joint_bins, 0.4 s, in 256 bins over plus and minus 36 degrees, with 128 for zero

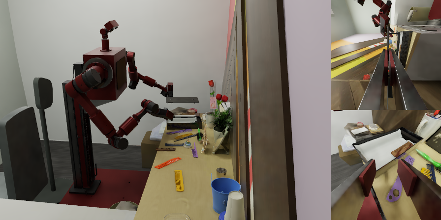R joints 121 -100 -131 -90 21 66 -13, 383 132 96, 46 66 -59, 85 -52 8, 36. L joints -82 -43 97 -67 41 -95 28, 362 502 138, 14 -99 -1, -1 1 -100, 2. Camera 564 -1837 882, -10 93 -34, 99 10 0

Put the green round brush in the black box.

131 128 129 134 130 127 121 100 128 128 128 128 128 128 128 0
